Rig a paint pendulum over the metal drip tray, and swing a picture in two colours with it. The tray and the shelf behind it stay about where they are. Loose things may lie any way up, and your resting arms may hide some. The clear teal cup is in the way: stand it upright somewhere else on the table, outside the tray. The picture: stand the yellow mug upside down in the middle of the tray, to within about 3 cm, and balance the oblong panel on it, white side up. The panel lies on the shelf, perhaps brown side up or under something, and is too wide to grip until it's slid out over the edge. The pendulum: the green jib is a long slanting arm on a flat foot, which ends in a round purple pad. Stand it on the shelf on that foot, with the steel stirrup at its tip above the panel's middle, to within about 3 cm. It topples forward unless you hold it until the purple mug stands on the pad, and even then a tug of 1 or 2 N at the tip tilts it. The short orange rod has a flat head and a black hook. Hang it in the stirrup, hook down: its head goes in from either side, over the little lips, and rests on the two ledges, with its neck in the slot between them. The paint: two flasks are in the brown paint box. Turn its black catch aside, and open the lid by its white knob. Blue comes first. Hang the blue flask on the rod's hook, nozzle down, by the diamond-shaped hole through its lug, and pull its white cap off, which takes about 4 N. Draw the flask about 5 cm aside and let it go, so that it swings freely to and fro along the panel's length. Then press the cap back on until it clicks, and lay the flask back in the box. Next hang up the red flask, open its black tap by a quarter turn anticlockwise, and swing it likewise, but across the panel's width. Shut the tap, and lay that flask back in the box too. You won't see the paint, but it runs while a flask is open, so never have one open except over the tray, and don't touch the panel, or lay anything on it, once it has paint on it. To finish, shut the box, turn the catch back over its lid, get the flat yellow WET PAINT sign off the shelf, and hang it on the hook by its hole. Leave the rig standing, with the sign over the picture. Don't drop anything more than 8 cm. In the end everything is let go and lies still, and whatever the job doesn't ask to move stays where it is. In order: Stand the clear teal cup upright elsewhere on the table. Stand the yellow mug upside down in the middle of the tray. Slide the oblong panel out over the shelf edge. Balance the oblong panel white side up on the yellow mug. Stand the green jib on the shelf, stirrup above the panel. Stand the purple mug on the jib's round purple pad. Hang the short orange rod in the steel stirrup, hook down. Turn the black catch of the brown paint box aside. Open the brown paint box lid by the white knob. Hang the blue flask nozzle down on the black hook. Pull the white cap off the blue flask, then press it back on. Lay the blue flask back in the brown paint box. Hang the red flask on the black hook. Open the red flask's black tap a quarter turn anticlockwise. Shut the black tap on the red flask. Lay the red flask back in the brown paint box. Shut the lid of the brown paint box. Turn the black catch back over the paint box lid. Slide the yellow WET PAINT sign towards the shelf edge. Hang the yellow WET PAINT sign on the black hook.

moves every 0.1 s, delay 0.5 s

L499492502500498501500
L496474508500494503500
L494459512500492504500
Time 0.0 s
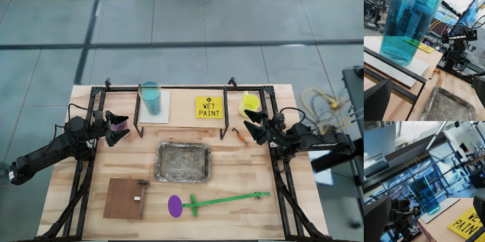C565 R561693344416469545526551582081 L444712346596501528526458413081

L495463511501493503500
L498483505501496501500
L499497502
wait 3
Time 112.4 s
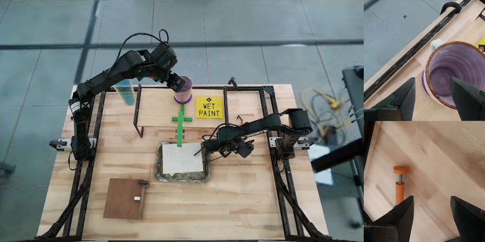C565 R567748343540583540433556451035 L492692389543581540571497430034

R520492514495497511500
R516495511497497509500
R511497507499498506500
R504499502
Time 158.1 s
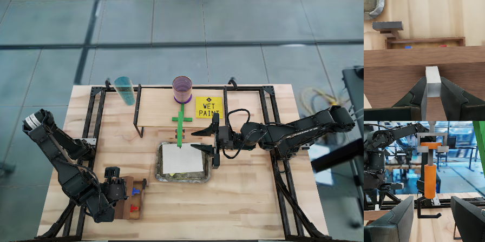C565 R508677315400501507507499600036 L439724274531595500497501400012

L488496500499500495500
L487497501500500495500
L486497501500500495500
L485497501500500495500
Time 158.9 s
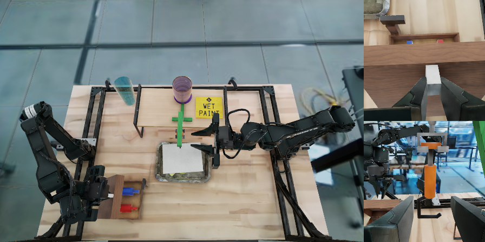C565 R508677315400501507507499600036 L429719275545589499497500400012

L487500500500500496500
L487502501500500496500
L485503501500500496500
L485503501500500495500
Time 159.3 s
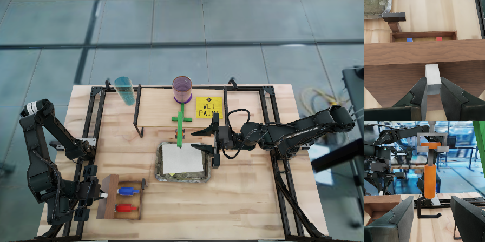C565 R508677315400501507507499600036 L424718275551586498497500400012

L486503500500500497500
L487505501500500496500
L486505501500500496500
L485506501500500495500
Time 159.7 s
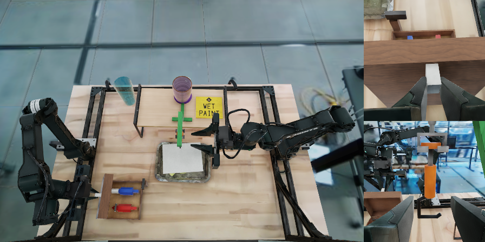C565 R508677315400501507507499600036 L419718275558581498497500400012

L486506500500500496500
L489506501500500497500
L489506501500500497500
L489507501
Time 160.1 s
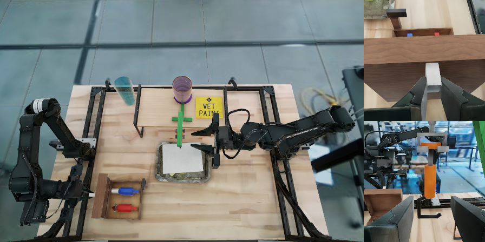C565 R508677315400501507507499600036 L414718275564577497496499400012

L491506501501500497500
L492505501
L493505501500499498500
L496504500
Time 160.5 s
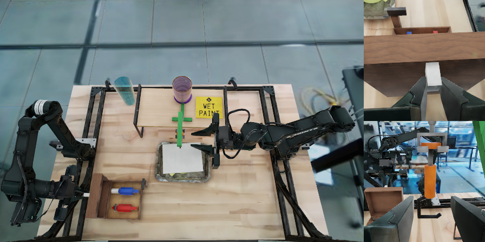C565 R508677315400501507507499600036 L409719275569573496496499400012

L498503500
L499502500500500501524
L499502500500500501524
L499502500500500501516
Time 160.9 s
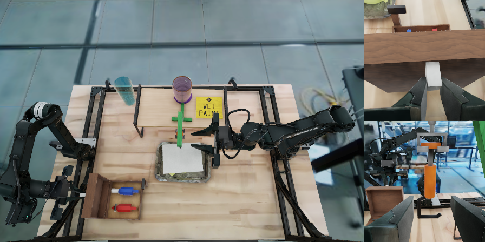C565 R508677315400501507507499600036 L405721275572570496495499400013

hold
hold
hold
hold
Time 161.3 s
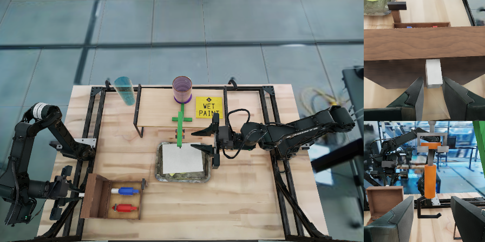C565 R508677315400501507507499600036 L404722275571570496496498400025

L496495500
L491491500
L493492500
L493493500
L491491501
L493493500
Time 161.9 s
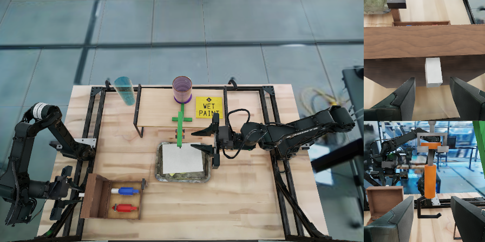C565 R508677315400501507507499600036 L404722275571570496496498400034

L497497500
hold
hold
hold
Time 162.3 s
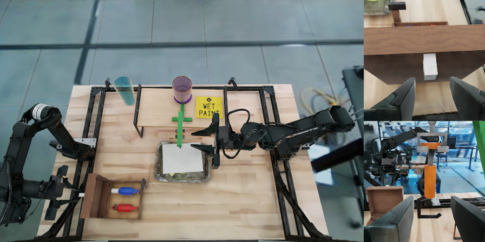C565 R508677315400501507507499600036 L401719275571570496496498400034

hold
hold
hold
hold
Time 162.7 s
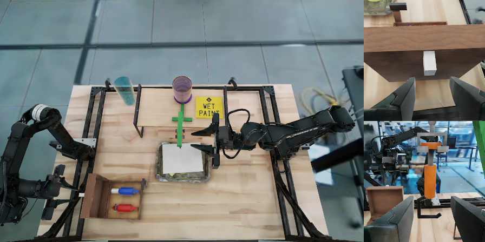C565 R508677315400501507507499600036 L399718275571570496496498400034

L503497499498500502500
L509487497491499508500
L518471496482498512500
L524456497475499512500
L527447503472501508500
L524448508474502502500
L516462508481502499500
L507484505492500498500
L501496501
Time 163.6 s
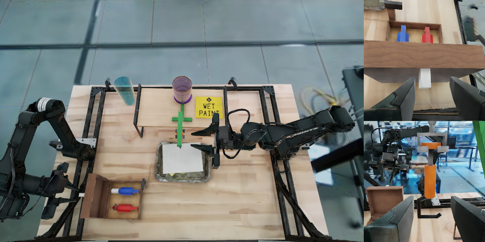C565 R508677315400501507507499600036 L404710274563576485499482402034

hold
hold
hold
hold
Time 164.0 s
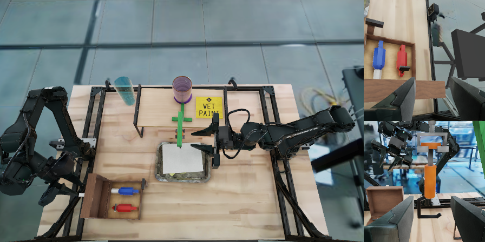C565 R508677315400501507507499600036 L413693277559571462498454411034

hold
hold
hold
hold
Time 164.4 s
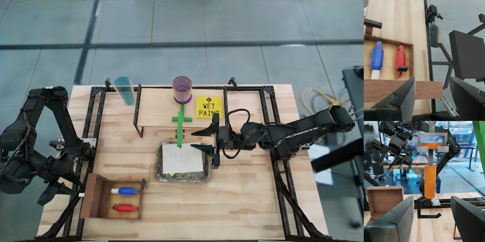C565 R508677315400501507507499600036 L413692277560570461499453412034

hold
L502503499502501501500
L507512495508501502500
L513524491514501504500
L519537489519502507500
L526548490522503512500
L532556495523503516500
L535560502520503520500
L534562509516504522500
L531560514511504524500
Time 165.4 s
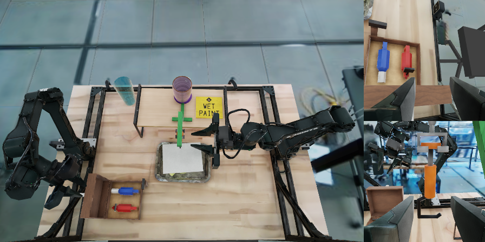C565 R508677315400501507507499600036 L416698275557577470499464407034

L526555518506503522500
L519546518502502519500
L513534515500501515500
L508520510499500509500
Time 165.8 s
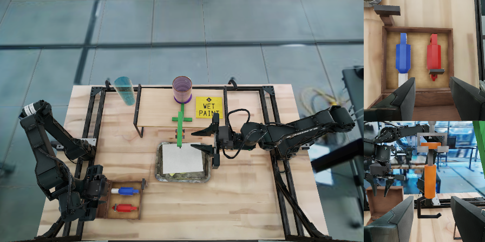C565 R508677315400501507507499600036 L429722274535593495500494400034

L503508503499500504500
hold
hold
hold
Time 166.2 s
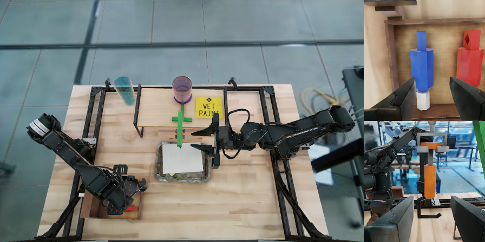C565 R508677315400501507507499600036 L439742281507600502497502400034

hold
hold
hold
hold
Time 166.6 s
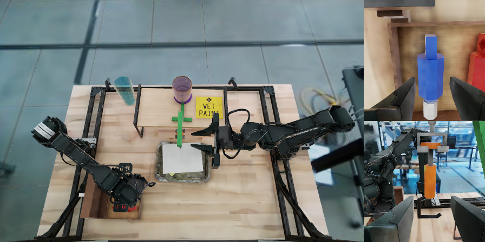C565 R508677315400501507507499600036 L440746283501600502498502400034

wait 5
L499506500500500500509
L499512500500500500509
L498516500500500500506
L499513500
L499512500
L500513500
L500514500
L499513501
L499508501
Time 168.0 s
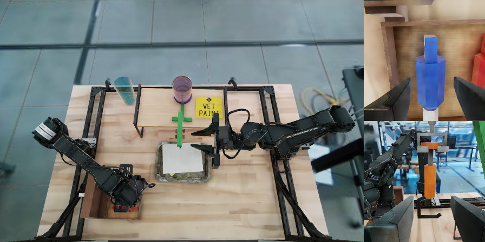C565 R508677315400501507507499600036 L440750283501600501497501400043

L499503500500500501460
L499501500500500501460
L499500500500500501469
L499500500500500500469
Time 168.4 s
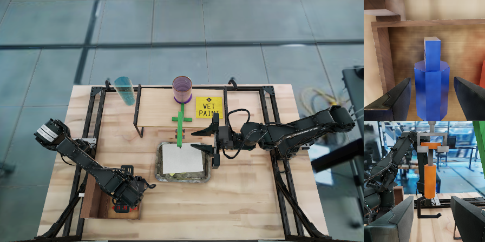C565 R508677315400501507507499600036 L440755283501600501497501400043

L499500500500500500469
L499495501
L499488501
L500485500
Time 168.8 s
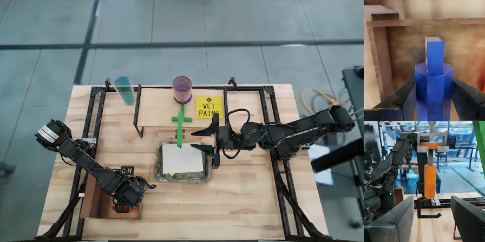C565 R508677315400501507507499600036 L440756283501600501497501400032

L500489500
L500489500
L499487501
L499485500
L500489500
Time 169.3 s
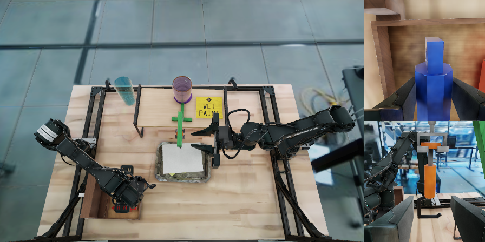C565 R508677315400501507507499600036 L440753283501600501497501400032

L500494500
hold
hold
hold
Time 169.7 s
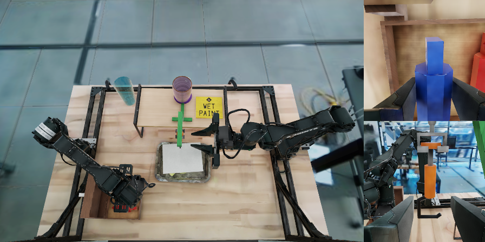C565 R508677315400501507507499600036 L440749283501600501497501400032

hold
L506496493496501496490
L518484479487501487490
L527472469480502481490
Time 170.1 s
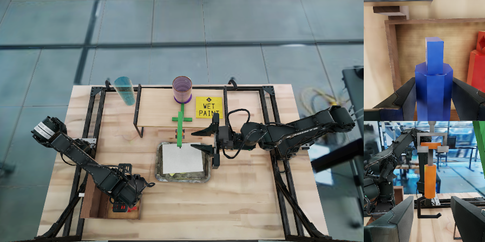C565 R508677315400501507507499600036 L440746283501600501497501400032

L522473473482502483490
L510487488492501492490
L501498497
hold
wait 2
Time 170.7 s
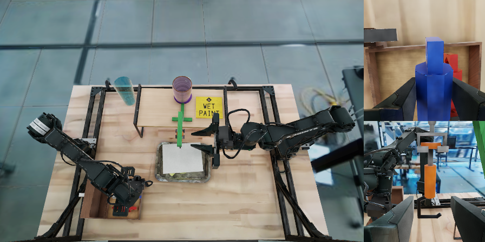C565 R508677315400501507507499600036 L447739275518597483494484402032

hold
hold
hold
hold
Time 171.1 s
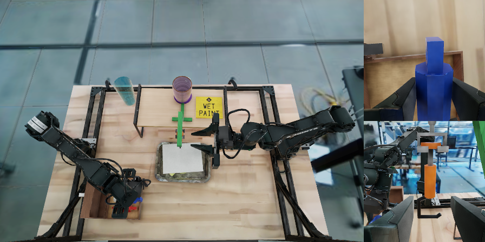C565 R508677315400501507507499600036 L448737272522595478493480402032

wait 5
L507498502498499498490
L525492506494494494490
L547483514490488488490
L565473526487484481490
L574464540487481476490
L575456553488480473490
L565454562490481473490
L552455563493483475490
L536462555496486480490
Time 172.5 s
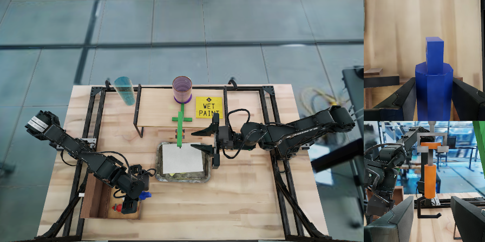C565 R508677315400501507507499600036 L461733277535590473501471404032

L520475536498491488490
L507489514499497495490
L501497501
hold
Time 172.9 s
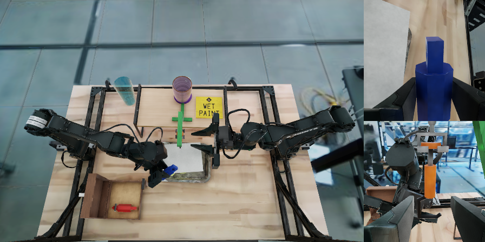C565 R508677315400501507507499600036 L489717298571567476513454412032

hold
hold
hold
hold
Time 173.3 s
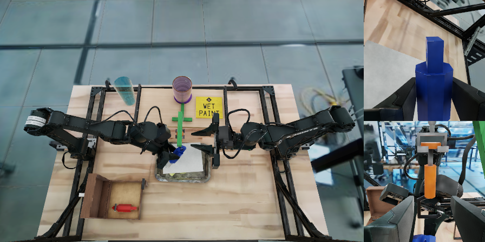C565 R508677315400501507507499600036 L496709310582555482515450415032

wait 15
L501500501501500499490
L504499503503501496490
L507498505505502492490
L509496507507502489490
L511494509509502486490
L510493511512502484490
L509491513514502482490
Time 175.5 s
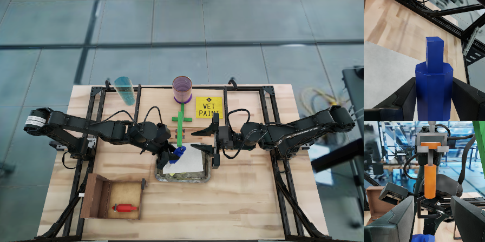C565 R508677315400501507507499600036 L497709310582554482514450415032

L507490514515502482490
L504490514515501482490
L501487514515500482490
L499488512514499483490
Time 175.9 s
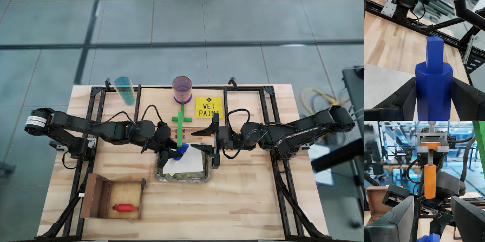C565 R508677315400501507507499600036 L500707313590541484503458409032

L497489511513498486490
L496491509511498488490
L496493507508499491490
L497496505505499495490
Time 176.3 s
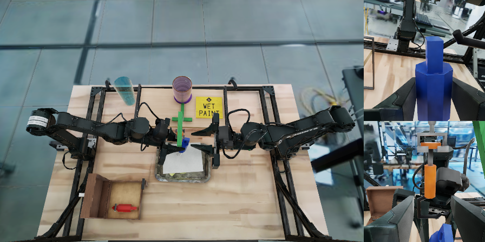C565 R508677315400501507507499600036 L503702319597520488493478403032

L499499502
hold
hold
hold
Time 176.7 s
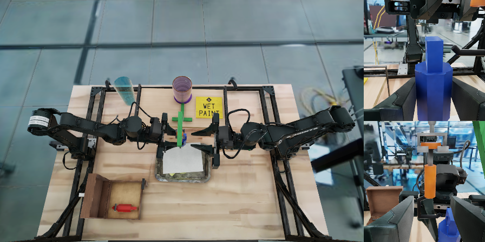C565 R508677315400501507507499600036 L502698323600503492492496400032

hold
hold
hold
hold
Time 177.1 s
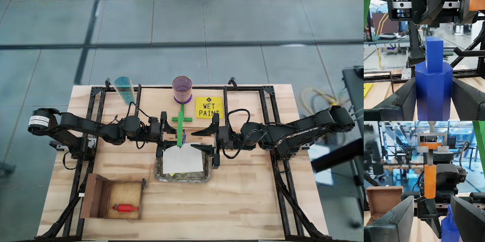C565 R508677315400501507507499600036 L501697324600501492492499400032

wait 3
L499500496
L498499493
L498498492
L498498493
L498499495
L499499495
L499500495
L499500495
L499500495
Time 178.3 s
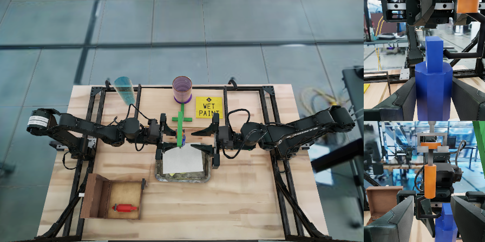C565 R508677315400501507507499600036 L501697321600501492492499400032

L499500495
L499500495499499499490
L500501496
L500500497
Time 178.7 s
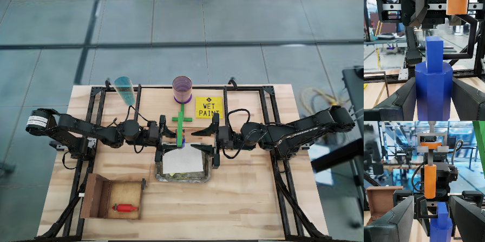C565 R508677315400501507507499600036 L500697319600501492492499400032

L500500497
L500501495
L500500497
L500502498
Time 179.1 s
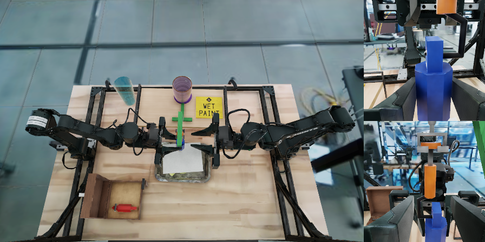C565 R508677315400501507507499600036 L500697317600500493493499400032

L500503498
L500504498
L500502499
hold
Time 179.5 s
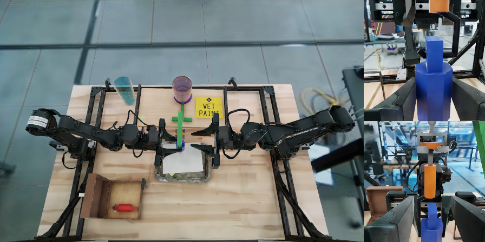C565 R508677315400501507507499600036 L500697316600500493493499400032

hold
hold
hold
hold
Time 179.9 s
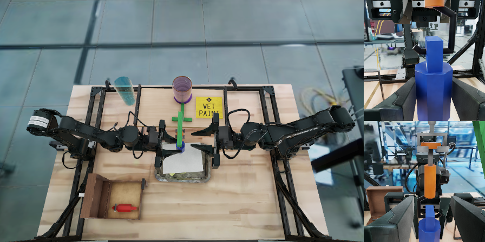C565 R508677315400501507507499600036 L500698315600500493493499400032

hold
R501506500
R503522501
R506537500500500499500
R510546501
R512542502
R510530501
R505513500
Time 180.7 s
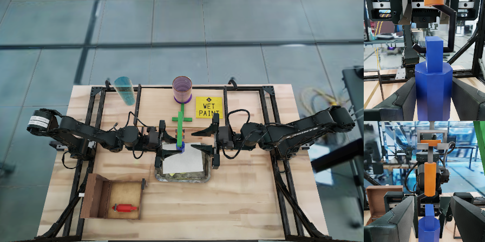C565 R508679315400501507507499600036 L500698315600500493493499400032

R501503500
hold
hold
hold
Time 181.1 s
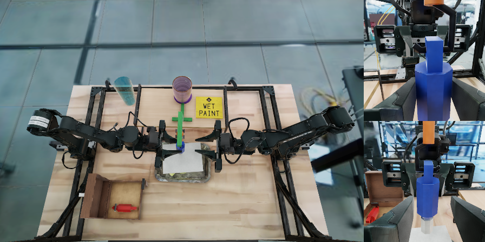C565 R512695315400502507507498600036 L500698315600500493493499400032

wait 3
R498503500
R493512499
R488522498
R486529498499501501500
R489531498
R493528499499501502500
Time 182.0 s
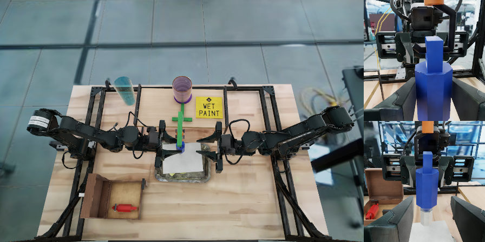C565 R513697315400502507507498600036 L500698315600500493493499400032

R496519500
R499509500
R500502500
hold
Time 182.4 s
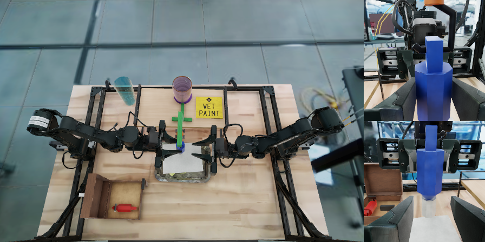C565 R509706315400502508508499600036 L500698315600500493493499400032

hold
hold
hold
R494500501
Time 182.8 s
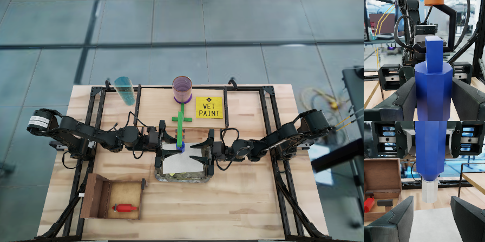C565 R507712315400500509509500600036 L500698315600500493493499400032

R488501501
R485501500
R487501500
R487500500
R486500501
R485499501
R488500501
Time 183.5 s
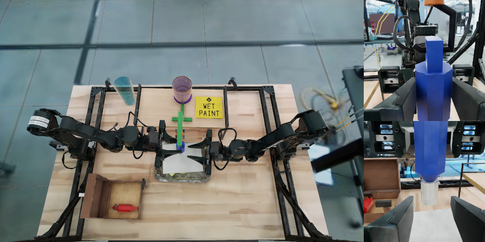C565 R504713315400500509509500600036 L500698315600500493493499400032

R494499500500499500464
R498500500500499499464
R500501500500500499476
R500501500500500500481
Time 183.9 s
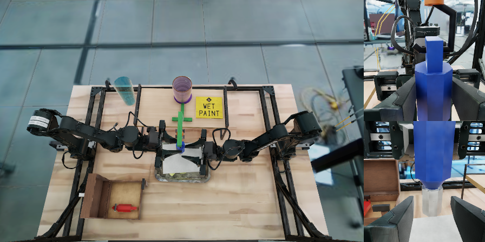C565 R499713315400500509509500600036 L500698315600500493493499400032

R500500500500500501481
R500500500500500500481
R500505500
R500508500
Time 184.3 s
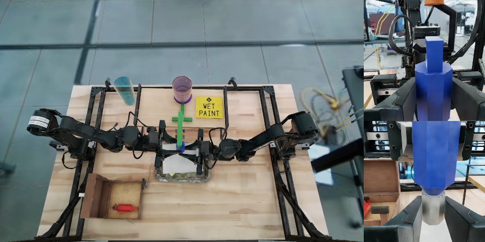C565 R496713315400501508508500600020 L500698315600500493493499400032

R500511500
R500513500
R500512500
R500511500
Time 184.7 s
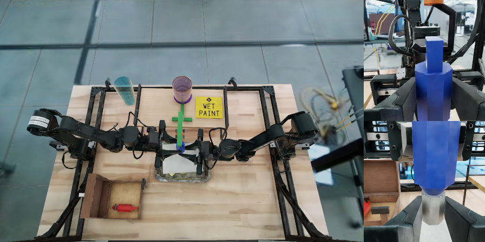C565 R496713315400500508508500600020 L500698315600500493493499400032

R506507499 L496500500500500503490
R512504498 L492500499500500506490
R515502499 L490500499500500507490
R514500499 L491501500500500507490
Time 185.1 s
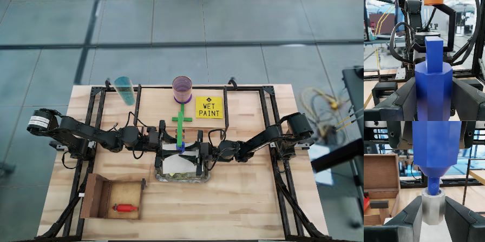C565 R496717315400501508508500600020 L500698315600500493493499400032

R509500499 L495501500500500504490
R508501499 L495500500500500504490
R510500499 L494500499500500505490
R511500499 L493500499500500505490
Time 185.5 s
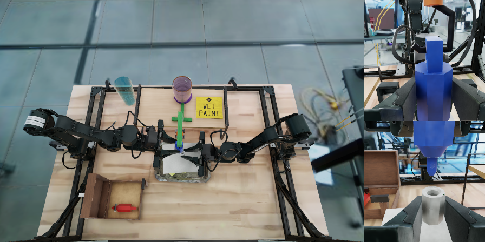C565 R499720315400501508508500600020 L498698315600505493493499400032

R510500499 L494500499500501505490
R509501500 L495499500500501504490
R508500499 L495499500500500503490
R506500499 L496500500500500502490
